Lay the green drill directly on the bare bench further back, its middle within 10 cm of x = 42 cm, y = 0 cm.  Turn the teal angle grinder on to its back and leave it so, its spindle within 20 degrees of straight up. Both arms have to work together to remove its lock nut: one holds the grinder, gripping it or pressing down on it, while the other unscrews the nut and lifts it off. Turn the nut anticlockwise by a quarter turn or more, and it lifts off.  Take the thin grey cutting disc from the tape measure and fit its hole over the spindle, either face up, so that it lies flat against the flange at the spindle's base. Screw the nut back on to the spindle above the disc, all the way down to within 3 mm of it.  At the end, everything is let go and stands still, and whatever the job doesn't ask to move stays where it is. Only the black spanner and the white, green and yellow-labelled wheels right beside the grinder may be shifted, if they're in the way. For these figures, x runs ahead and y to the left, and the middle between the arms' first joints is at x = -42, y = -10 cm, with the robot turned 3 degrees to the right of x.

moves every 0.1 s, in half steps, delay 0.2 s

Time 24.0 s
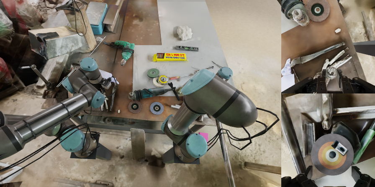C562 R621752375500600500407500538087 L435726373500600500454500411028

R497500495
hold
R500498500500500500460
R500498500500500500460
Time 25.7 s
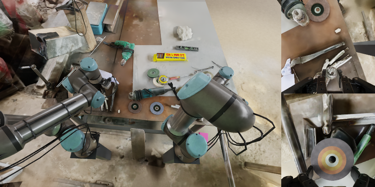C562 R619747373500600500406500535084 L435726373500600500454500411028

R344410505500430500490
R311442506500422500490
R290466507500418500490
R275484506500414500490
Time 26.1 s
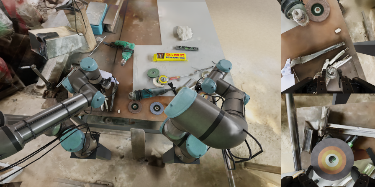C562 R607733374500600500401500514084 L435726373500600500454500411028

R268494505500414500490
R266498504500414500490
R266500504498414501490
R266502504498414501490
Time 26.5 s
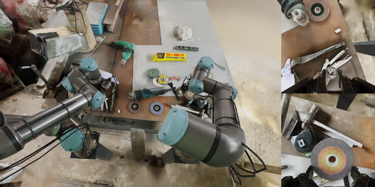C562 R581730376500600500402500479084 L435726373500600500454500411028

R264502505498416501490
R264502505500420500490
R262502506500424500490
R262502506501426502490
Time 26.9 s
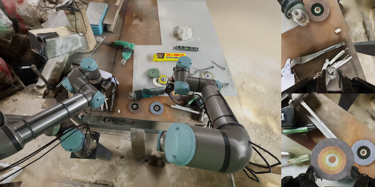C562 R553730376500600500416500446084 L435726373500600500454500411028

R262502506500428500490
R262502506500430500490
R260502506500430500490
R267502506500432500490
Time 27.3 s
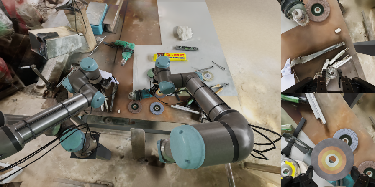C562 R525730377500600500436500423084 L435726373500600500454500411028

R272502507500434500490
R301518504500444500490
R332536502500456500490
R377544500500470500490
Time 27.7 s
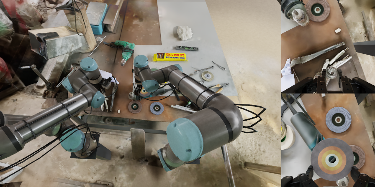C562 R497729379500600500460500408084 L435726373500600500454500411028

R416548501500482500490
R449538501500490500490
R471526501
R485516501
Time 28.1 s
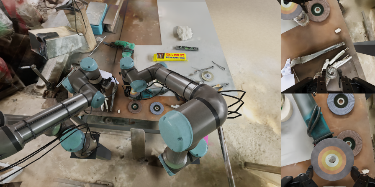C562 R481734379500600500474500403084 L435726373500600500454500411028

R493510499
R496506500
R497504499
hold
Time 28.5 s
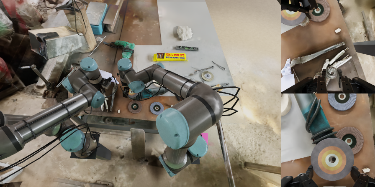C562 R478736379500600500476500403084 L435726373500600500454500411028

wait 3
R499500498
R497502495
R497506495
R498510496
R499514498
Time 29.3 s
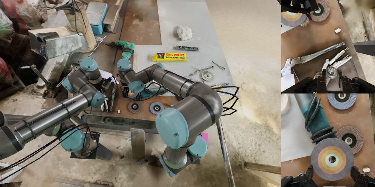C562 R478736379500600500476500403084 L435726373500600500454500411028

R499518498
R499520498
R499522498
R500522500
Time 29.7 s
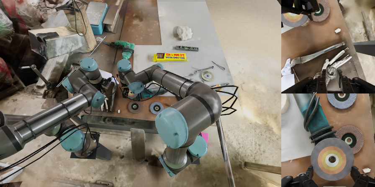C562 R477738379500600500476500403084 L435726373500600500454500411028

R500524500
R500518500
R500512500
R500508500
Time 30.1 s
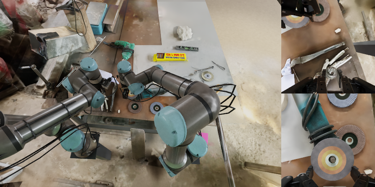C562 R477740379500600500476500403084 L435726373500600500454500411028

R500504500
hold
hold
hold
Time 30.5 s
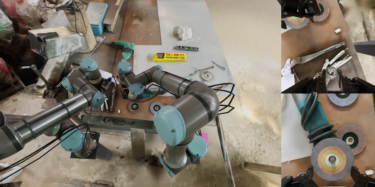C562 R477741379500600500476500403084 L435726373500600500454500411028

hold
R502500499500500500514
R500500500
R492494502
R482486504
R489456505
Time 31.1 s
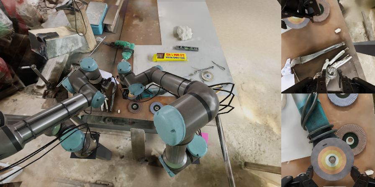C562 R477742379500600500476500403084 L435726373500600500454500411028

R497424508
R547416524
R594414536
R641426551 L516502501
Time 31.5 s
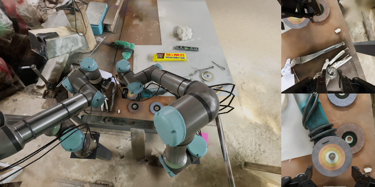C562 R476738379500600500476500403087 L435726373500600500454500411028

R670436559 L530504503
R687446562 L565508506
R695448565 L595510511
R694452563 L618512513
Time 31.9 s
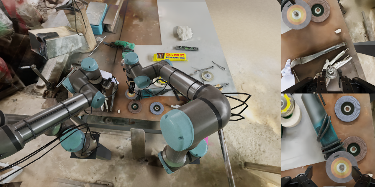C562 R491729385500600500476500403087 L436726373500600500454500411028

R691454562 L634514514
R671458554 L641516515
R653464548 L646516515
R618470536 L648518516
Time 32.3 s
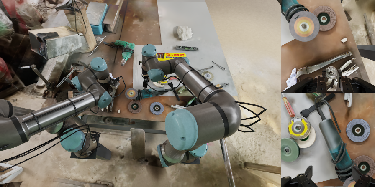C562 R514723393500600500476500403087 L449728374500600500454500411028

R589478527 L648518516
R558484518 L641516515
R533488513 L631516513
R517490507 L607512510
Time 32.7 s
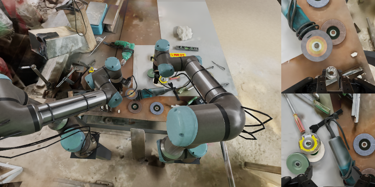C562 R529720397500600500476500403087 L466730376500600500454500411028

R509492505 L584510508
R504492503 L556508506
R502494504 L535504503
R501494502 L519502502
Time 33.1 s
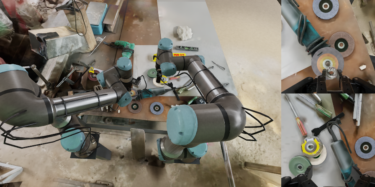C562 R532719398500600500476500403087 L480731377500600500454500411028

R501496502 L510502502
L505500502
L504500500
hold
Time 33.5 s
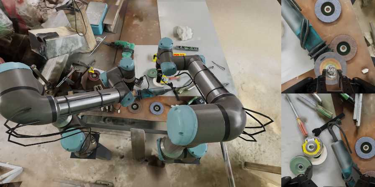C562 R533719398500600500476500403087 L483732378500600500454500411028

hold
hold
hold
hold
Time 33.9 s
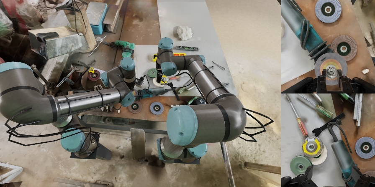C562 R533719399500600500476500403087 L483732378500600500454500411028

hold
L500506500
L501510502
L501516502
L500520500
L499522498
L499522498
L499518498498516501490
L499514498498532501490
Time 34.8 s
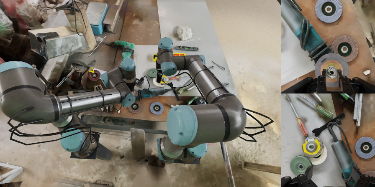C562 R533719399500600500476500403087 L484734378500600500454500411028

L500512500498558501490
L497512499498576501490
L500500500500500500490
hold
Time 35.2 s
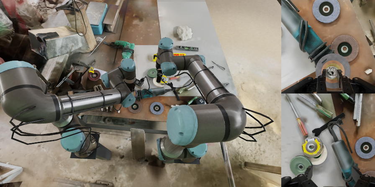C562 R533719399500600500476500403087 L484735378500600501450501414029

L500498500500490500490
L500498500500490500490
L500498500500494500490
hold
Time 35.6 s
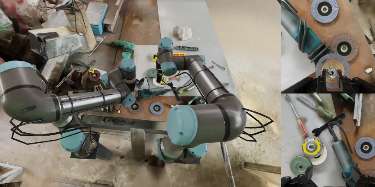C562 R533719399500600500476500403087 L484735378500600500448501415029

hold
hold
hold
hold
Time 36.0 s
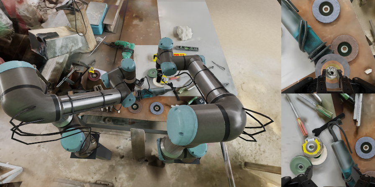C562 R533719399500600500476500403087 L484734378500600500450501414029

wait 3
L497500499500494500490
L494500496498488501490
L494500496498488501490
L494500496498490501490
L495500498498494501490
hold
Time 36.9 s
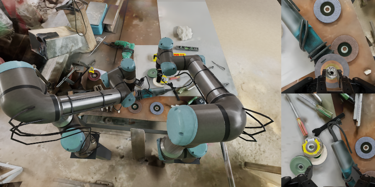C562 R533719399500600500476500403087 L484734378500600500452500412029

hold
hold
hold
hold
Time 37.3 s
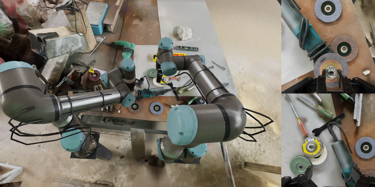C562 R533719399500600500476500403087 L483734377500600500454500411029

hold
L503502501
L504504500
L504506500
L503508501
L502508499
L500508500
L499508498
